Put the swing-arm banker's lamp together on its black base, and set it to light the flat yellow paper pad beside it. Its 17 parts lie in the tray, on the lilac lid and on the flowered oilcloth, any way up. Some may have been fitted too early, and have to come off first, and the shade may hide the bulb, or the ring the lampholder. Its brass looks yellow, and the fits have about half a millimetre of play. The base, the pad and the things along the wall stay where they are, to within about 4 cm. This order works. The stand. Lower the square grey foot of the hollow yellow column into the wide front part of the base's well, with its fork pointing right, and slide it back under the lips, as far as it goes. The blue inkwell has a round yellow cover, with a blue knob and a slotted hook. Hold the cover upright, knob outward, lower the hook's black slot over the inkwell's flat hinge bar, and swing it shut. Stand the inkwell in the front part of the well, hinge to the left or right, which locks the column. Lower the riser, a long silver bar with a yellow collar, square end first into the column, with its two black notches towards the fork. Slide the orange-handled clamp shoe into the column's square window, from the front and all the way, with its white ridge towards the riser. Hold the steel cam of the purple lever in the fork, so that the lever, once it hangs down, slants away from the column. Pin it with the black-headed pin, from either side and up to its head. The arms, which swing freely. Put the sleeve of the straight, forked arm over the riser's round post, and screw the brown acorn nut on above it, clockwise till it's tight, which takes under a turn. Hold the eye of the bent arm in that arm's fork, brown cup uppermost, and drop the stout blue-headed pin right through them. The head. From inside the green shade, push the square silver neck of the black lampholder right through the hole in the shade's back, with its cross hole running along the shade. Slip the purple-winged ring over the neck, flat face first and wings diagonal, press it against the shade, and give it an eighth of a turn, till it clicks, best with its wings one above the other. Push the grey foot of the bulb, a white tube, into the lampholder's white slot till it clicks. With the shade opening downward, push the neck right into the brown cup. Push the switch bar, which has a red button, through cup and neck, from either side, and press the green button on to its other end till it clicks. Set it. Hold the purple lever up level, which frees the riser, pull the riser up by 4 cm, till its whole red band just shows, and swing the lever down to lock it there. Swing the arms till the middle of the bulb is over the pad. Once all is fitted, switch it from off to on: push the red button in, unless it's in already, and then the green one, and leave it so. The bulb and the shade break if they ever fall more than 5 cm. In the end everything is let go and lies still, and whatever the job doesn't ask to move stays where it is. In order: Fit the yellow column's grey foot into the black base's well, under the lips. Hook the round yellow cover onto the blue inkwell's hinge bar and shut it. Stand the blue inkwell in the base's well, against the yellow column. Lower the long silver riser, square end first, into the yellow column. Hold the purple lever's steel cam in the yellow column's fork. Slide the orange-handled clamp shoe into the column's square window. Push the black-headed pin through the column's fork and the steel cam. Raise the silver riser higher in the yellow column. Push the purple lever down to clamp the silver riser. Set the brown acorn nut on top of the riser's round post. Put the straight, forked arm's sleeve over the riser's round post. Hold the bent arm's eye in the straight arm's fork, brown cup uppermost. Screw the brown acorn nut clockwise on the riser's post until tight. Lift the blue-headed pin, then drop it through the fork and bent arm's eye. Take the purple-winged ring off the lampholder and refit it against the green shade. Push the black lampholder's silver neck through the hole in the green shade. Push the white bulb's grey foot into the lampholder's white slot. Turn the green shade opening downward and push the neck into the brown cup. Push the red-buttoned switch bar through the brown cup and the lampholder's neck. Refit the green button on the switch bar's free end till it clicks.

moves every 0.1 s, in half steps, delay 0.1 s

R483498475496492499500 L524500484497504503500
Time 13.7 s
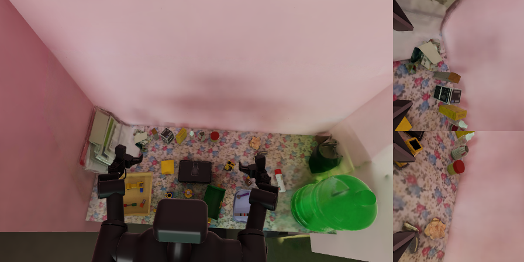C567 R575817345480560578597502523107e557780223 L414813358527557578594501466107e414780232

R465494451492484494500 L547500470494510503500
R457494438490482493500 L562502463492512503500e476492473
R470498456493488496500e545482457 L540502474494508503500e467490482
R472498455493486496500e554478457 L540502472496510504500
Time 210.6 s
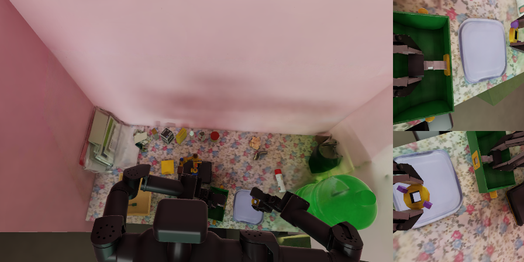C567 R583831286470594516547500588046e620710230 L527841287545588485469499405040e429755295

L499502496500496500490
L497502497500494500490
L499502496
L499502496499496499490
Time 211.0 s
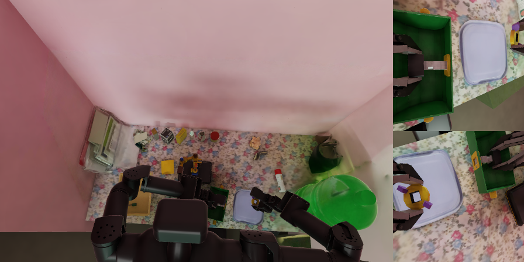C567 R583831286470594516547500588046e620710230 L528842286546588486472500404040e429756294

L500502497
L503502497
L508502497e507512490
L513502496e511512489
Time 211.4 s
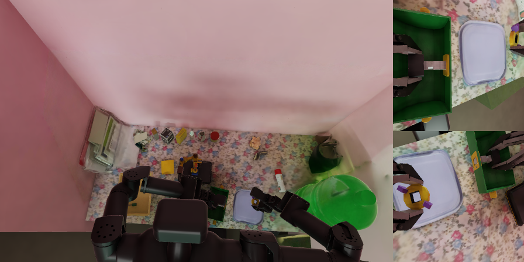C567 R583831286470594516547500588046e620710230 L529842286547588487473500404040e429757293

L513502493
L511502494
L508502497
L508500497
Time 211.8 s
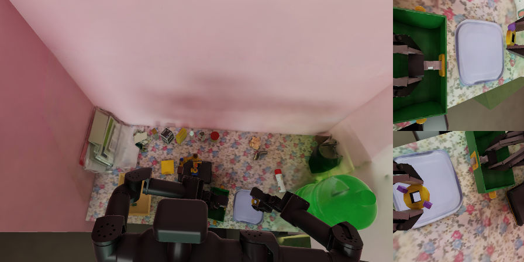C567 R583831286470594516547500588046e620710230 L531842285547587487473499404040e431759292

L511502497
L508502497
hold
hold
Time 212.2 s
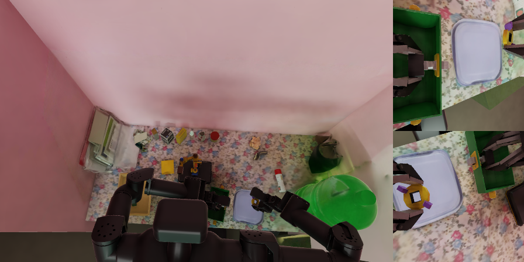C567 R583831286470594516547500588046e620710230 L533842284547587487473500404040e433759292

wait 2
L503502500
L507502499
L510500499
L511500497
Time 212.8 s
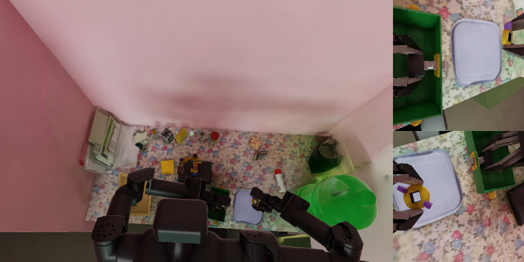C567 R583831286470594516547500588046e620710230 L534842284547588487473500404040e434759292

L510500496
L510500496
L508500497
L508500497
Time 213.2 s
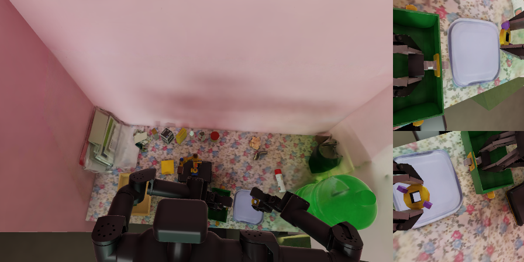C567 R583831286470594516547500588046e620710230 L536842284547588487473500404040e435759291

L508500497e506510489
L508500497e506512489
L508500494
L508500494
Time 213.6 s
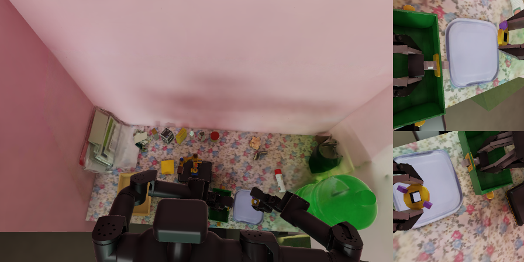C567 R583831286470594516547500588046e620710230 L537842284546588487473500404040e437761290

L506500497
hold
hold
hold
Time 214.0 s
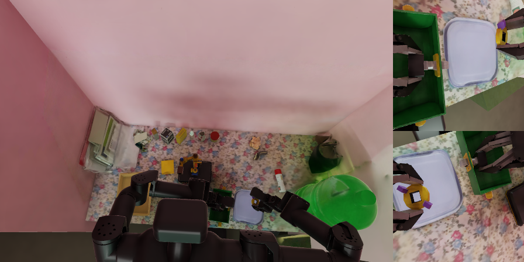C567 R583831286470594516547500588046e620710230 L538842283547588487473500404040e437761290

R501500501 L499498499497500492490
R501502501 L496496499494500480490
L489498503494500477490
L487500504494498477490
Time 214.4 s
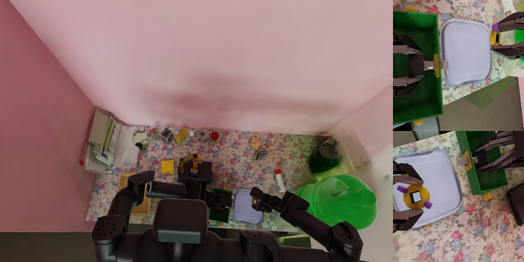C567 R583831287470594516547500588046e620710230 L538841283554583485473500404040e433762289

L489500503493498479490
L489500500494500480490
L489500503494500480490
L490502501494500480490
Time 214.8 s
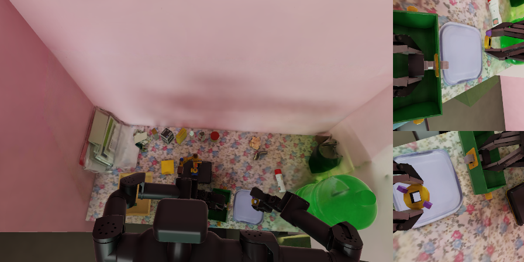C567 R584831287470594516548500588046e620710230 L537840283568571481473500404040e423764286

L489504503494498480490
L492502503494498480490
R482486499506486500490 L492500503494500483490
R465474499510472499490 L490500504494500483490
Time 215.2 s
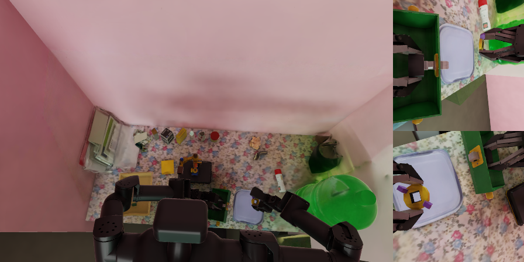C567 R583831287470594517546499589046e620710230 L536840283576561479473500404040e419765283

R453468496511466497490 L490498504496498482490
R455466500513466499490 L490498504496498482490
R453466502513466499490 L492498503496500482490
R455468500513466499490 L492498503496500482490
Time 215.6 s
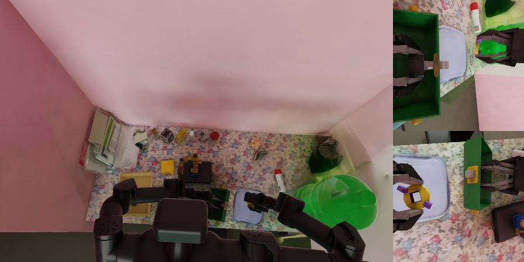C567 R574825286468593517523491597046e621708229 L535839284584550477473501404040e417767280

R453466499513466499490 L492498503494498483490
R455466500513466499490 L492498503494498483490
R455466500513466499490 L493494504494500480490
R456466501513466499490 L493492504494500480490
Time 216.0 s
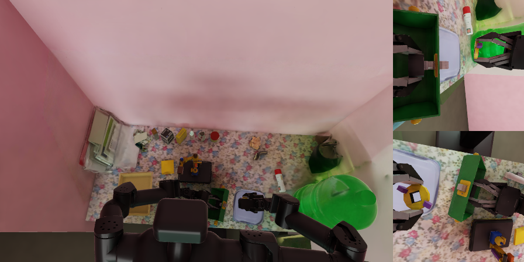C567 R564818286464592516495481598046e621706229 L532838284590536475473501404040e418770276

R455466503513466499490 L493486504494498480490
R455464503513466499490 L492482503494498480490
R452464503513466499490 L489472503494498477490
R453466504513466499490 L487466504493498476490
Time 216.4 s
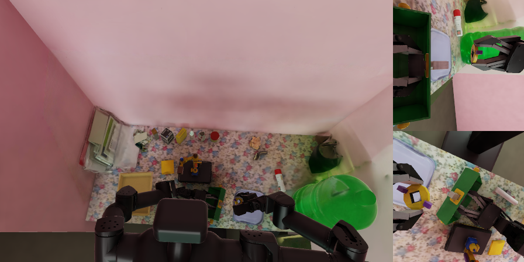C567 R556813285462591515474474593046e621706229 L531835285594523474473501404040e419772273

R451466504514466500490 L484456507493500476490
R452466503514466500490 L484450507494500477490
R452464503514466500490 L483446509496498482490
R451464504514466500490 L479446507496498484490
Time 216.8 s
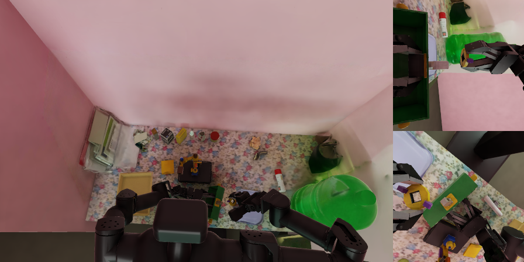C567 R546806285460591513449466579046e621707230 L527826286596506473473500404040e419774270

R451464504516464499490 L477442509497500483490
R451464504516464499490 L479444510496500482490
R458468503511470500490 L487466507497498489490
R465474504508478500490 L496486501
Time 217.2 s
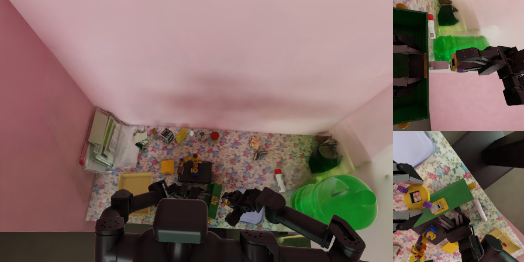C567 R538801285458590511433461563046e620710232 L524817287596496473473500404040e415773270

R475480506508482500490 L500494500
R477482503507486501490 L499496501
R482492504506490500490
R484500504504492499490
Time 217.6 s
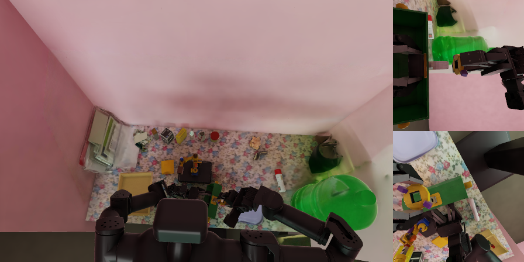C567 R533798285457590510426459553046e620713234 L524816287596495474474500404040e414773270

R484504504503494500490
R486504506503496500490
R486506503503496500490
R490504501
